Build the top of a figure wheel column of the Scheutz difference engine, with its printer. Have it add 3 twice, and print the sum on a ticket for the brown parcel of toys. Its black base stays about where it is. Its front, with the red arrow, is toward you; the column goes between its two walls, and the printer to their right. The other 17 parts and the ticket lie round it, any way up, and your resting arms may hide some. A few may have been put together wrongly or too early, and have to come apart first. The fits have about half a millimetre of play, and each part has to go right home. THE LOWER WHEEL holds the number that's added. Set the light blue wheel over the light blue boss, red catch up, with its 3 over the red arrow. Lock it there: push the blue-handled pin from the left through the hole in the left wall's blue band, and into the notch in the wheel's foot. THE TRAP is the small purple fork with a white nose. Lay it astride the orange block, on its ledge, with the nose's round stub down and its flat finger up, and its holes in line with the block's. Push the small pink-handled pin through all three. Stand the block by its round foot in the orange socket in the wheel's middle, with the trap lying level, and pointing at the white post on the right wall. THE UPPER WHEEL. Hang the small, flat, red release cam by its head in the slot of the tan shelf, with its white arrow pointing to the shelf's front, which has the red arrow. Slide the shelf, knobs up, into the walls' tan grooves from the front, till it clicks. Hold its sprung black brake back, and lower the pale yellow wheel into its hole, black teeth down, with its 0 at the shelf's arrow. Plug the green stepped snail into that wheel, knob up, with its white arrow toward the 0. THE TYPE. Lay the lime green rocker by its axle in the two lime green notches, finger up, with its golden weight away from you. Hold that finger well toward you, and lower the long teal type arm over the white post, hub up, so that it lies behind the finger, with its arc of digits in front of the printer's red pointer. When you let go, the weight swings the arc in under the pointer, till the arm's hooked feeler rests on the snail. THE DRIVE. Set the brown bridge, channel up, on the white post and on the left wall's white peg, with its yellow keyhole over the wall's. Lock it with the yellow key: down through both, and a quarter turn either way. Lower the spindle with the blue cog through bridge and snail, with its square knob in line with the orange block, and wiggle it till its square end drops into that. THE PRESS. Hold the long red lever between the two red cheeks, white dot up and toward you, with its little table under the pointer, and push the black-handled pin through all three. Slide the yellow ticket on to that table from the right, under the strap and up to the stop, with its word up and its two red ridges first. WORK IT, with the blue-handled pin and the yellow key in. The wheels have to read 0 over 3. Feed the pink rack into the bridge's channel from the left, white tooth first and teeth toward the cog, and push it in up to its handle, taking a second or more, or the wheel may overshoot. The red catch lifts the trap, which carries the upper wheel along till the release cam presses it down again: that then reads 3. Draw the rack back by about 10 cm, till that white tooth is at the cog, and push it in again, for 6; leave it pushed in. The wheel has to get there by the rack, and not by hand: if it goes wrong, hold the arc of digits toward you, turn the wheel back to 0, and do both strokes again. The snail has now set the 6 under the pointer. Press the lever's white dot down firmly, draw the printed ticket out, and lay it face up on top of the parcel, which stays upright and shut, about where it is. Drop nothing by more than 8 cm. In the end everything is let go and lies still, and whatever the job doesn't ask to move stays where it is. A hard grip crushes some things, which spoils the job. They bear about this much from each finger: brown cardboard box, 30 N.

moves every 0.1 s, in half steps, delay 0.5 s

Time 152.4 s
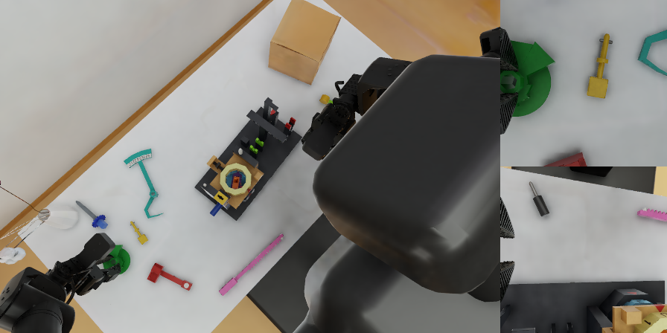C578 R541725305485596478421502561024e627633325 L405754235513598513571500430022e438618198

L522384521503484500490
L556394546504480501490
L593416568506482500490e516468443
L603432574506480500490e512486467
L616446573504476499490
L613452567501476499490
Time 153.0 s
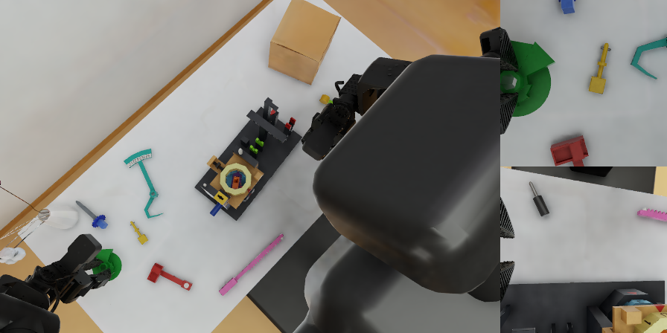C578 R541725305485596478421502561024e627633325 L405733233511599511577499436022e436605186

L612450571501476499490
L609448574503476500490
L607450573503476500490
L606452572503474500490e495550557
L605454570503474500490e500560561
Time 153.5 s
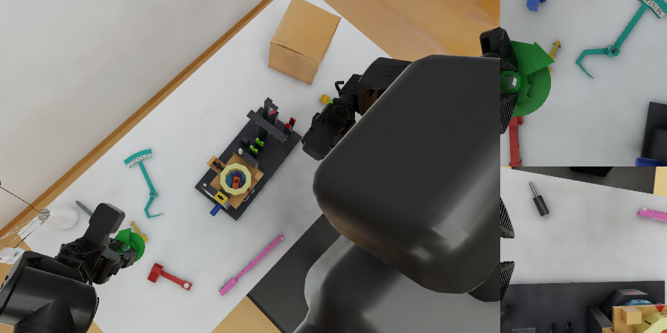C578 R541725305485596478421502561024e627633325 L431717249508599515590500456022e437599179

L612458569503474497490
L607458567500474500490
L609456572501474501490
L612472571501478499490
L613486567501480499490
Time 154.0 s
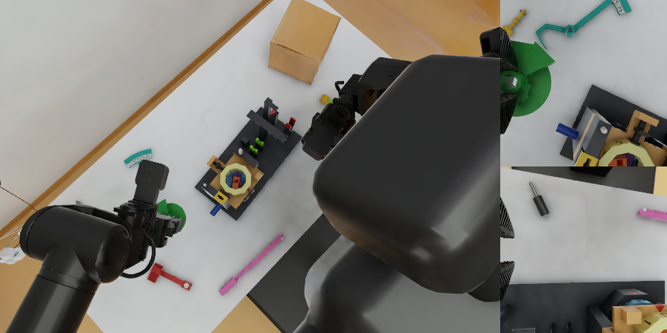C578 R541725305485596478421502561024e627633325 L458704266502598518598501481022e434605193

L576540551500484500490
L542590535500486497490
L513594512497488497490
L508576500497494497490
L501540499
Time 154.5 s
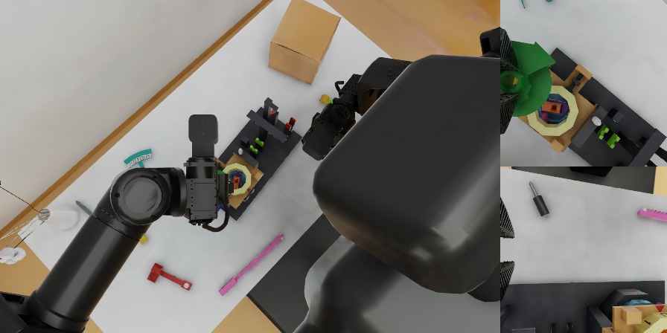C578 R541725305485596478421502561024e627633325 L485695285497598519600502505022e437617210

L503514497
L501500501
hold
hold
L500506500499500501490
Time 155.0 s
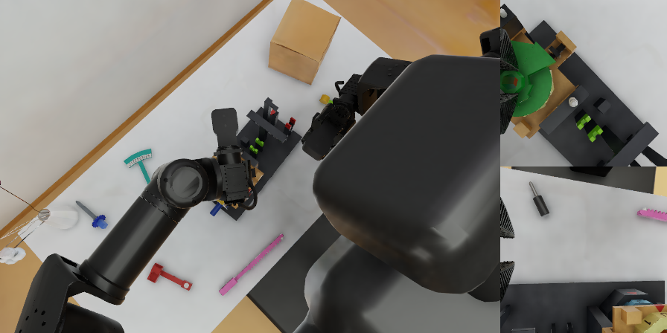C578 R541725305485596478421502561024e627633325 L490713289497598518599501512022e442626218

L501510499
L503512497499502501490
L500514497
L500510497
L500504497
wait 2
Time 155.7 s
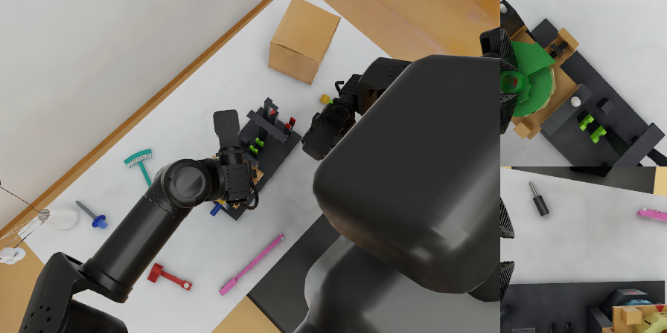C578 R541724305485596478421502561024e627633325 L490714289496598518599502512022e443627218

hold
L501504499
L500508497497502500490
L501508499
L500506500
L500508500
L500508500
L501508499
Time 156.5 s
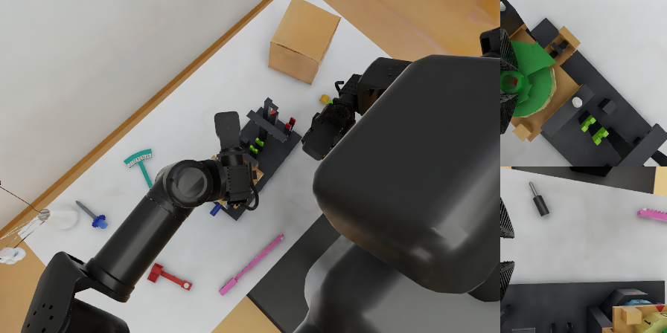C578 R541724305485596478421502561024e627633325 L490716289496598517599502511022e444628219

L500508497
L500508497
L500508497
L500510497
L500510497
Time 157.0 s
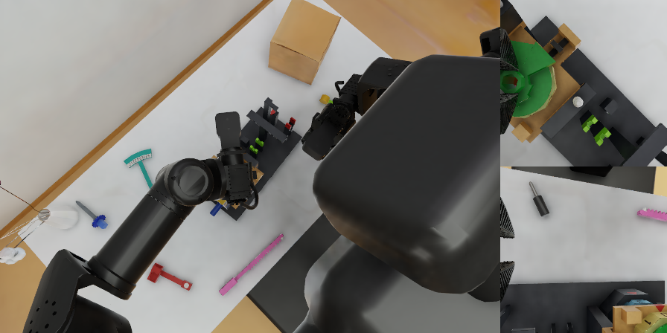C578 R541724305485596478421502561024e627633325 L491718289496599517599502511022e444628219

L500508497
L499510496
L500510494
L500500500
hold
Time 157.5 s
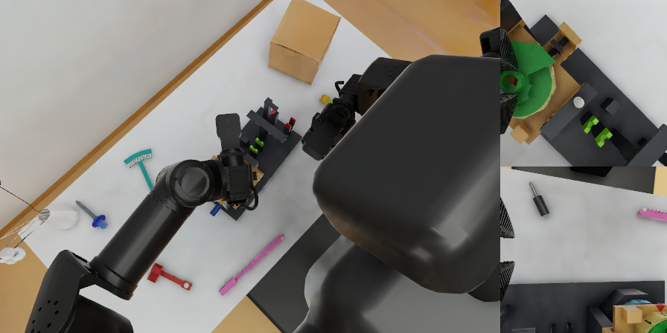C578 R541724305485596478421502561024e627633325 L491719289496598517599502511022e444629219

hold
hold
hold
R495492520 L500502500500500500514
R489484540 L500502500500500500514
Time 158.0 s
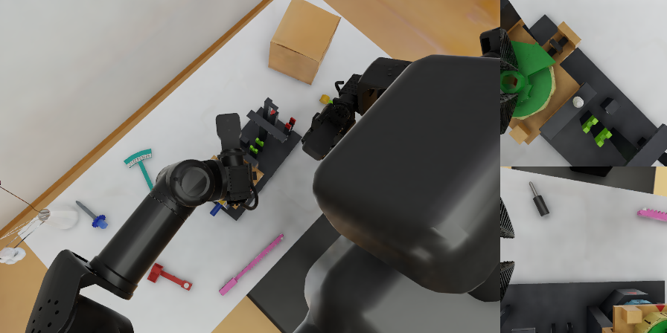C578 R541724305485596478421502561024e627633325 L491719289496599517599502511022e444629219

R479470574 L500484497500500500512
R473462591 L500468494500500500505
R467454610 L499452496
R465452614 L499444496
R465452614 L473450474501492499500
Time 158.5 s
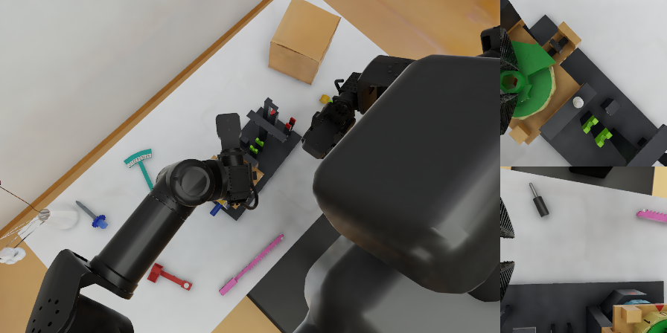C578 R540722309486596477421503561024e627632328 L491719289496599516599502511031e444628219

R468454605 L445458450501484499500
R475464584 L421474427499472499500
R479472565 L416484414497466497500
R488484536e493504502 L416520405494458497500
R493492516e499506496 L423550407493454496500
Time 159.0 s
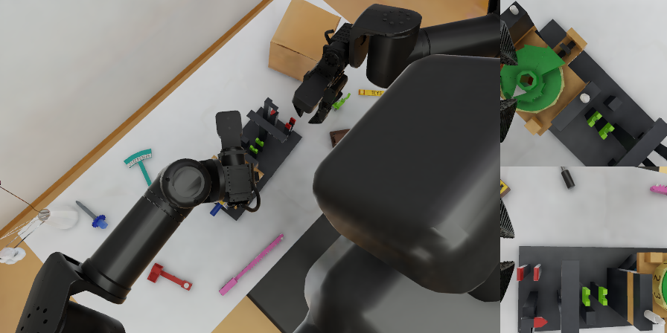C578 R534713331486596477420503560024e623628335 L490709285497599516599501512034e442624213

L429568404491452495500
L427572405491450495500
L429574404491450495500
L429576404491452495500
L430576402491454497500
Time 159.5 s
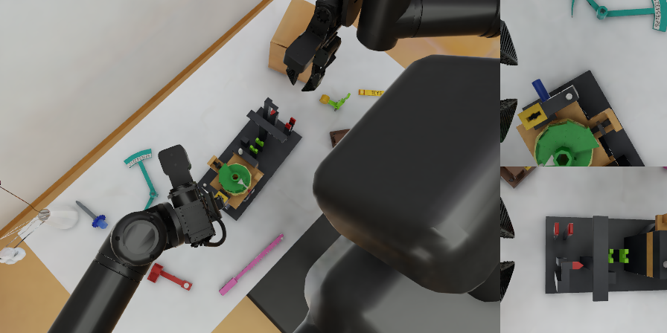C578 R530707344485597478421501561024e620626339 L470710264496599512590499544034e439615190

L430576402491456497500e518502467
L437576406493464496500e517510477
L436574414494470497500
L458568443496482499500
L480562472497490500500
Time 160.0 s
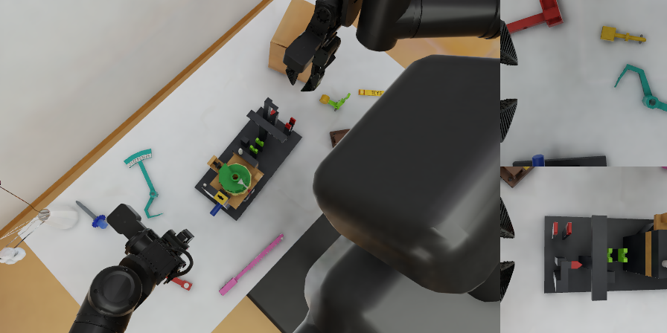C578 R530707344485596478421502561024e620627338 L451729242497600505562498578034e442611175

L498536493
L498510493
L497500500
hold
hold
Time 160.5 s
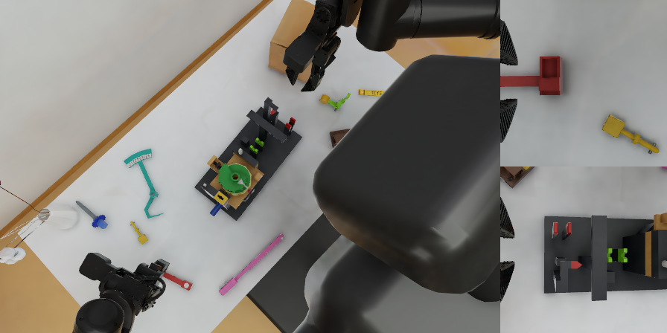C578 R530707344485596478421502561024e620627338 L439747226499600501544499590034e445613172

L499504501500500500491
L499510501500500500491
L501512501500500500493
L503514500
L501512499
L501512499
L501512499
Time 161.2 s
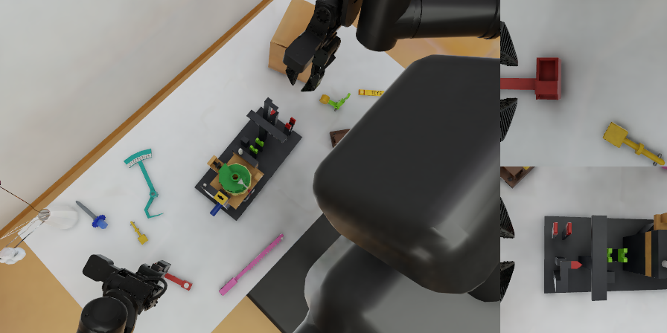C578 R530707344485596478421502561024e620627338 L439749226499600500543500590029e445616174

L504514499
L503514500499500499500
L503512500
L503510500
L500512500
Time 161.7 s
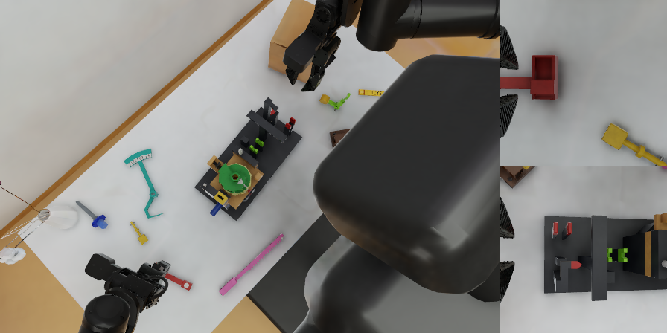C578 R530707344485596478421502561024e620627338 L439752226499600500543500590026e446618175

L500512500
L501512499
L504512499
L503512497
L501512499
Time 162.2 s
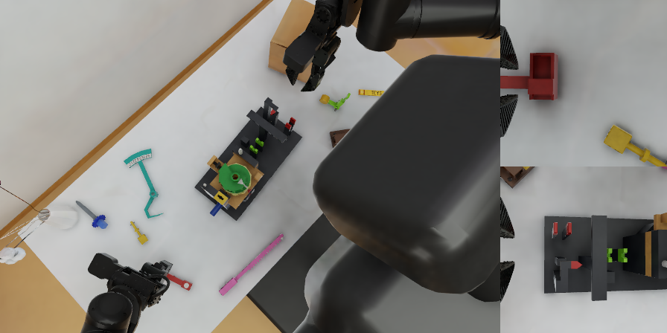C578 R530707344485596478421502561024e620627338 L439755226500600500543500590026e446620177

L501514499
L503514500
L501512499
L501508499
L503506497
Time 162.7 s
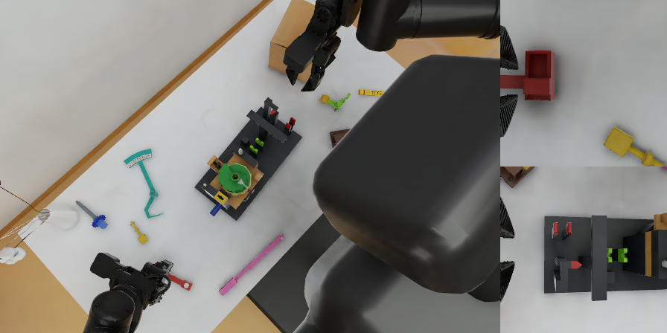C578 R530707344485596478421502561024e620627338 L439758226500600500543500590026e446622178

L501506499
L500506500
L501504499
L503504500
L500500500
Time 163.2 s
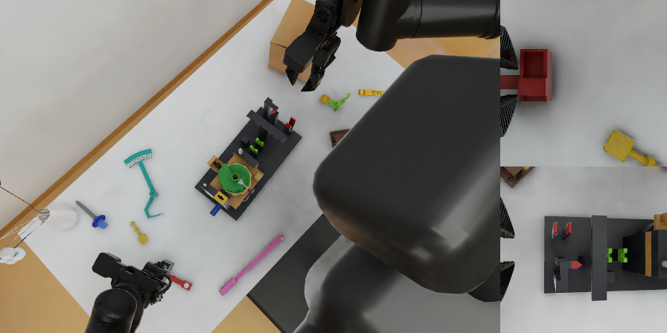C578 R530707344485596478421502561024e620627338 L439760226500600500543500590026e447624180

hold
L500498500
L500496500
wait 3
L501496499
L503494500
L503496500499500499480
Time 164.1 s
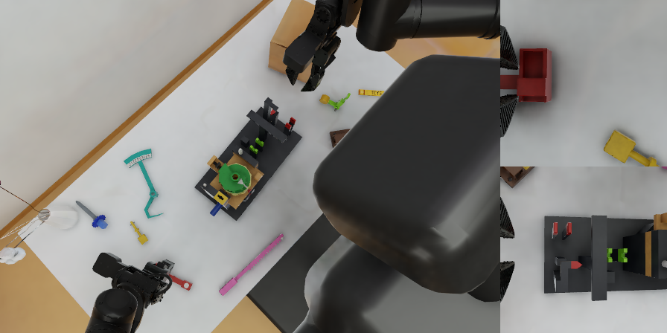C578 R530707344485596478421502561024e620627338 L439761226500600500543500590026e447624180

L501498501500500500480
L497498503500500500486
L499500501500500500493
L497500500500500500493
L499500501500500500493
hold
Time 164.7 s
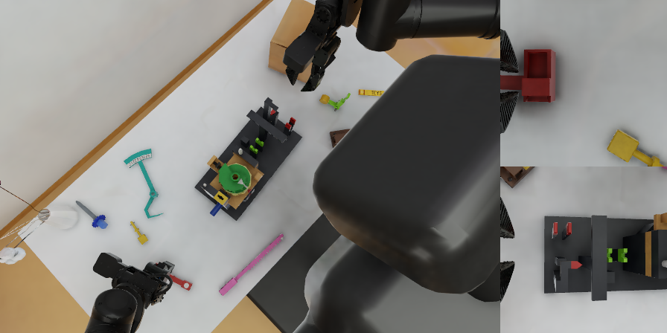C578 R530707344485596478421502561024e620627338 L440760225500600499543501590014e447624179

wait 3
R483498478500498506500 L501472501
R467494454499494513500 L501444501
R445490422498488523500 L536428521501510490490
R432488401496486530500 L576424537498520479490
R424486385495482540500 L600424552495530470490
R423486381495478545500 L600426555495536465490
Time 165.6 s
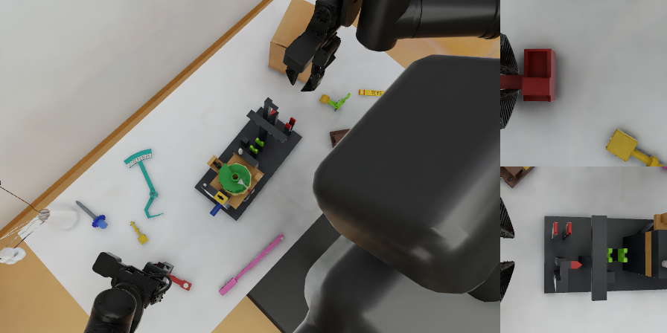C578 R529707343484596479421500561024e620628337 L440758225500600499543501590014e446622179

R435492377494476547500e520528450 L602426562495540462490
R441494374494476550500e519528449 L599428559495540462490e494538569
R472506368492476551500 L597434558497536466490e501540571
R499516360492476551500 L596438553497530469490
R529530361492476545500 L577450541497522480490
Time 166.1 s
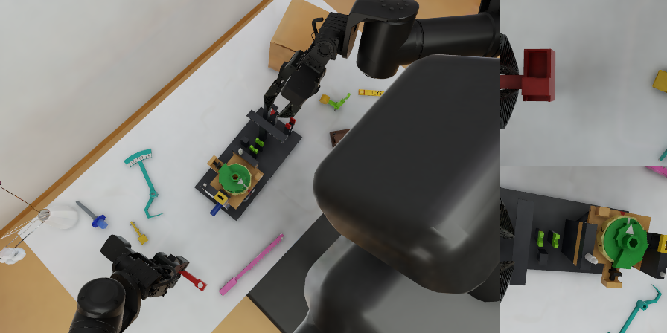C578 R508702317454584472417470547024e623633330 L463737234525596490563492577014e443620183

R541532362494476544500 L557466530497514489490
R541532365495478543500 L531482511498508493490
R540532363494480538500 L509496503
R526530369494484533500
R513528374496486527500
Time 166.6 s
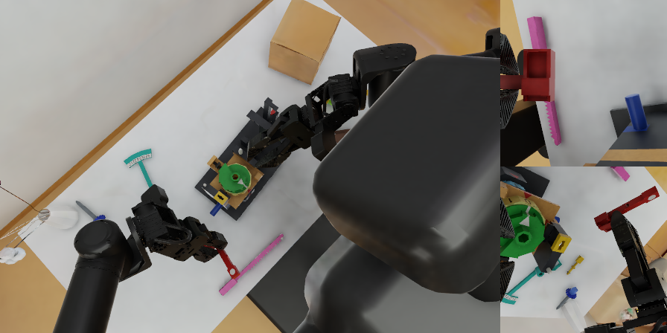C578 R501702286429556457430436532024e627637321 L485722246544587478577477560014e442625196

R483522408496492516500e466542445
R458516443496498504500e461538454
R463506478
R486500495
R497500503
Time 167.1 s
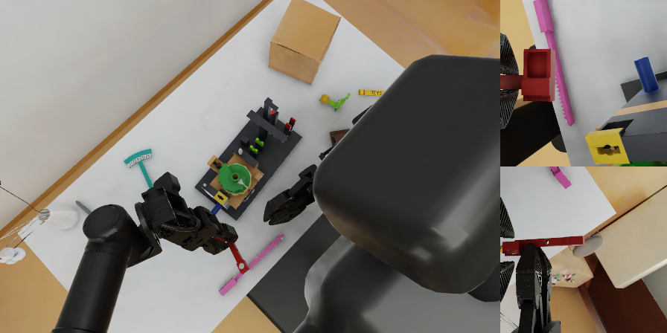C578 R509709253423528443452415523024e626642311 L488720247546586476578475557014e442627200

hold
hold
R489504495
R480506489
R477506486
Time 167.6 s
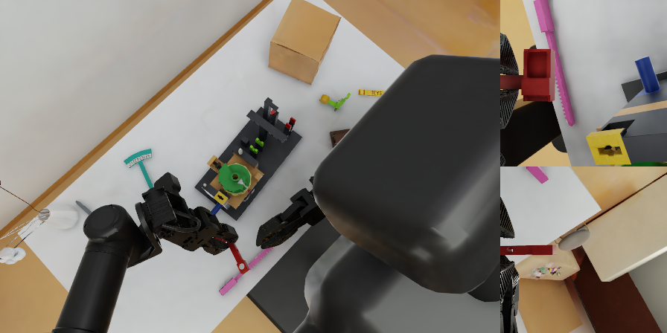C578 R504711246423525442454415524024e620648304 L489720247546586476578475557014e442627200

R479506488
R481506488
R483504489
R484504490
R487504490
R487504490
R489502492
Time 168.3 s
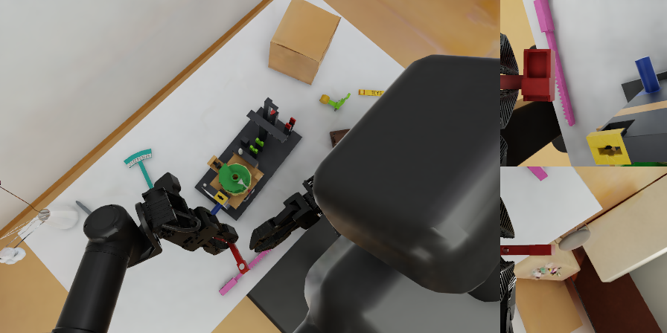C578 R499713243423526442454415524024e617650302 L489720247546586476578475557014e442627200

R490502493
R491502495
R491502495
R493502496
R494502494
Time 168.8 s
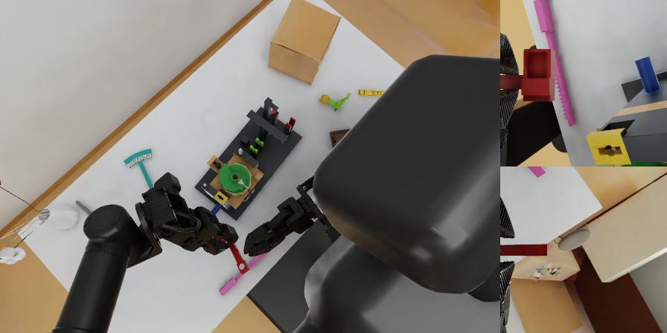C578 R496714241423525442454415524024e614652300 L489720247546586476578475557014e442627200

R493502496
R491502495
R491502495
R493502493
R493504493
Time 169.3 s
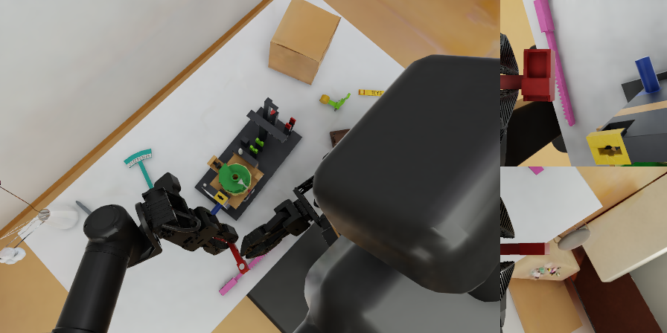C578 R495714240423525442454415524024e612653299 L489720247546586476578475557014e442627200

R491504495
R491502495
R493500496
R497500497501500501475
R499500499501500501475
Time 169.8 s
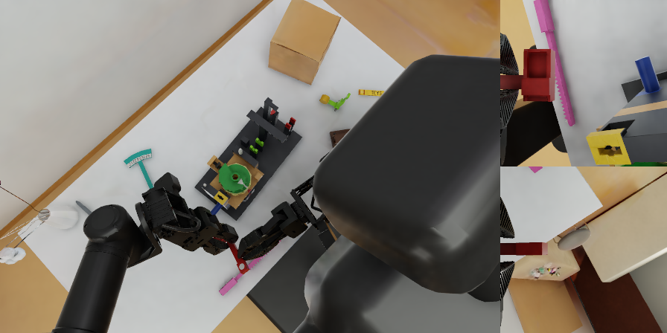C578 R493715238423526442454415524024e611654299 L489720247546586476578475557014e442627200

R500500500500500500484
R500498500500500500488
R500498500500500500488
R500498500500500500488
hold
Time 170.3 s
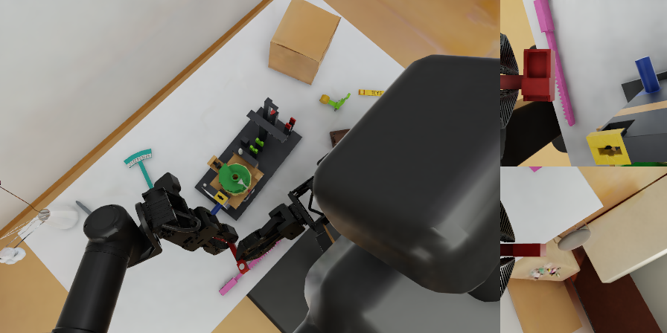C578 R492716238423526442454414524012e610654298 L489720247546586476578475557014e442627200

hold
hold
hold
L500500500500500500516
L500500500500500500516
L500500500500500500513
L500500500500500500506
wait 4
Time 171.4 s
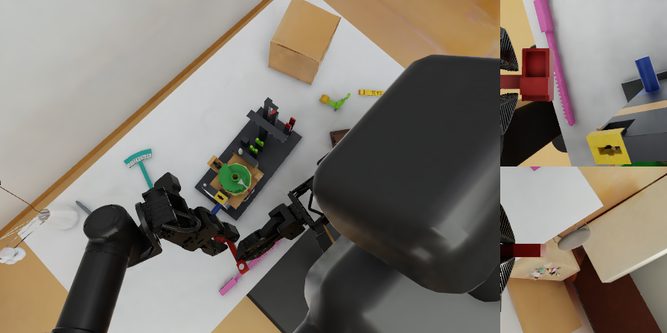C578 R492715238423526442454414523012e610654298 L489720247546586476578475557027e442626200

L489480506
L479460510
R522488524493500496490 L466444518
R543474550487502490490 L464438518
R565470577481502485490 L476462513
R578466583474502481490 L490488504
R584482595471502475490
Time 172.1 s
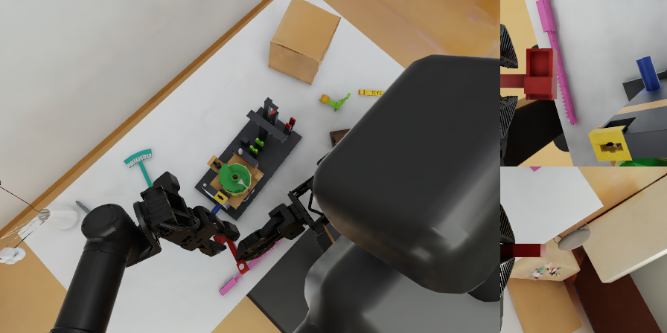C578 R492715238423526442454414523012e612653300 L487716248546585476578474557028e442625200

R587492595467502474490 Le492486503
R587504597464502471490 L526500516518506501500e497490489
R585508599464502471490 L547500537537512502500
R584512600464502471490 L572494544551518499500
R585514596464502471490 L572496544559520499500
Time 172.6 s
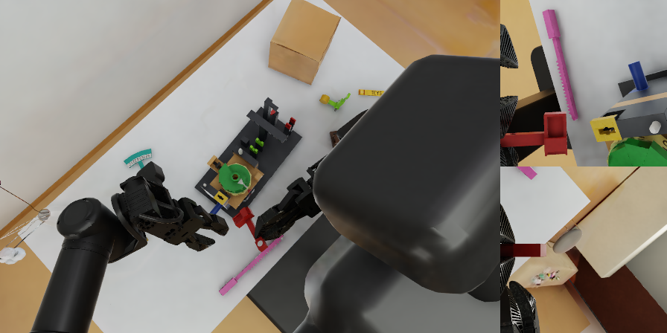C578 R507706255425523438443430543012e621646309 L482708251546586476578475557028e439621199

R584522595467502471490e491494521 L569492538561522497500
R584528592468500472490e482506510 L566492533559522499500
R575536583471502478490 L564492531559522499500
R566544575476502482490 L566492527559524496500
R548540554484500488490 L566494524559524496500
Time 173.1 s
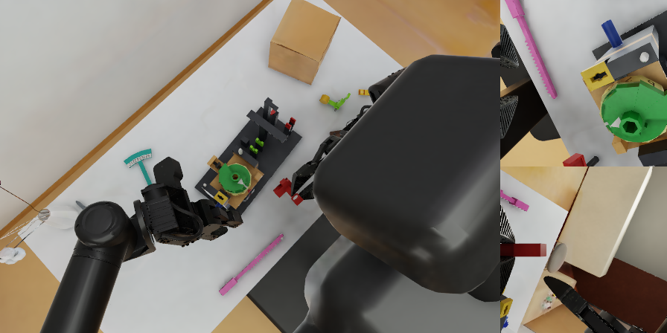C578 R529706279428517433431467565012e624639321 L493709260542591502585460535028e441620192

R535532539491498492490 L565496519557522496500
R513514518 L571496513555524495500
R497504503 L570500514557524496500
R494500500 L565504516555522498500e541542481
Re504502490 L568506516555522498500e547558495
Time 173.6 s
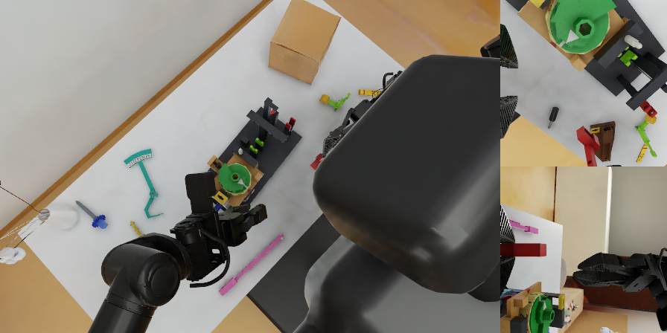C578 R548714300430513430429498570012e618642322 L505707272545578544589455490028e446620177

Re507502490 L570504526558522497500
L570508528557524499500
L576510537554522499500
L577512544551520499500
L567514543528514499500
